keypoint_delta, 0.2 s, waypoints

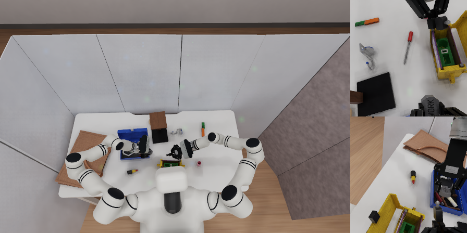R -4 1226 419, -71 70 -2, -28 -26 92, 4. L -144 1275 452, 41 89 18, -6 23 -97, 29. Camera 1395, 2 87 49, 100 -2 0

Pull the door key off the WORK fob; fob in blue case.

R501500495498498504504505497 L491515512495497523486513467
